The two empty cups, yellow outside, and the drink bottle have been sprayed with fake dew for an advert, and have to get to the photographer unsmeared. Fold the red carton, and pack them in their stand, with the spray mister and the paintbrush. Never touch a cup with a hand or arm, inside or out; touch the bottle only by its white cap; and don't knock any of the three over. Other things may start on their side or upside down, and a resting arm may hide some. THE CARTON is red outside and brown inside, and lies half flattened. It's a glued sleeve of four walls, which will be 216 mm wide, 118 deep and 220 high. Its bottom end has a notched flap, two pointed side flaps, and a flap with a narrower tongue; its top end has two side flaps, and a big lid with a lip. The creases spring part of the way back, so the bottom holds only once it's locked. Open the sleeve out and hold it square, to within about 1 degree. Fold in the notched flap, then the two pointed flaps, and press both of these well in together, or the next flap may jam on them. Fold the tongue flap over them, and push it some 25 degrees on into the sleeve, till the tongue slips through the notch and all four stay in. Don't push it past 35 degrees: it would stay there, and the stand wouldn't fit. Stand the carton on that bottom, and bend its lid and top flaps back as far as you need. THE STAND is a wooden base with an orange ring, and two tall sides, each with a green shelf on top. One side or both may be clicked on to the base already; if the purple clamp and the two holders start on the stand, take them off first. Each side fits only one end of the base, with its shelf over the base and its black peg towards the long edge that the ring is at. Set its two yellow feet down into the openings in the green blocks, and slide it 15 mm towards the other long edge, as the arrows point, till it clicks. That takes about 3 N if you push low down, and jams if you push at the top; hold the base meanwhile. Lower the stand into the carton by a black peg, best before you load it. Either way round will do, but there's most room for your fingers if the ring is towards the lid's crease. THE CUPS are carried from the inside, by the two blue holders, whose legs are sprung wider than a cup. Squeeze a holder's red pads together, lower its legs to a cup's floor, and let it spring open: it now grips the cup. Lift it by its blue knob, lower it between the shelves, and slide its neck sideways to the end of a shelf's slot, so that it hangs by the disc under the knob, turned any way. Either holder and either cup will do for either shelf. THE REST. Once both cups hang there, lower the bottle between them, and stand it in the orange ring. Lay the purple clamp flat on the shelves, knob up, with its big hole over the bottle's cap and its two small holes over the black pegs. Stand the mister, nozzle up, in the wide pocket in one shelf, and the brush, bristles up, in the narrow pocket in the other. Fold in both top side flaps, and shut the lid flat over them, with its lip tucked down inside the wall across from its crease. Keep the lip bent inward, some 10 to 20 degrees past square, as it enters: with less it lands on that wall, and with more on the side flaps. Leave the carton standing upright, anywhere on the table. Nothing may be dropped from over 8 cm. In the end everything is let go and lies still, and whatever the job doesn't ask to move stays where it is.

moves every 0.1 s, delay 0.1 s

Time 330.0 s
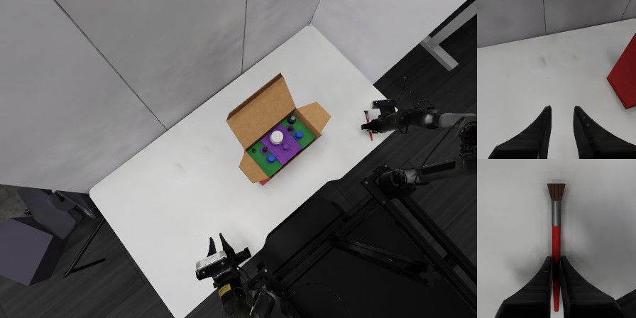C579 R638734330498598518600500508007 L485671231471564571592499538022

R500502497499500500494
R500502497
R500502497
R500502497
R500502497
R500502497
R500502497
R500502497
R500502497
R500502497
R500502497
R500502497
R500502497
R500502497
R499497497 L502496503500500499500
R499493497 L504493507500500497500
R493481497499497500494 L508485514501501494506
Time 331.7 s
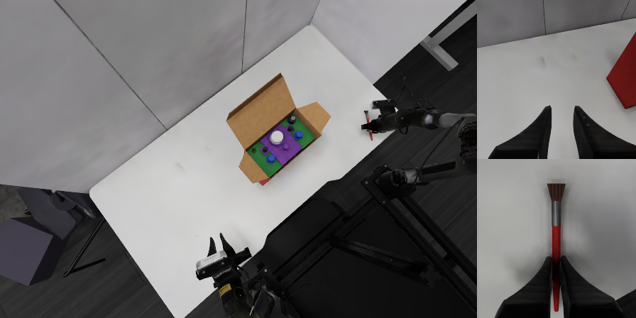C579 R638734330498598518600500508007 L486671231472564571592498538022

R487469499500494501494 L511477519501501493506
R479462501502491503494 L512475521501501492507
R474460502502489504494 L513478521501500491500
R471462501502488505494 L512480520500500492500
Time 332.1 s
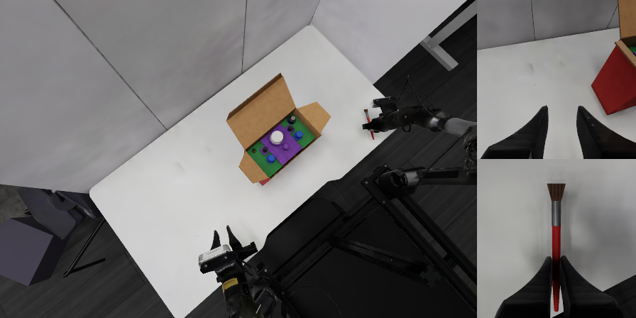C579 R634726329496598517599501515007 L490663237478564574593491536029

R465456500503486507494 L516476523501499491500
R459449498504483508494 L519471526502499490500
R454445495505480510494 L523467528504498489500
R454444492505479510494 L525465529505498489500
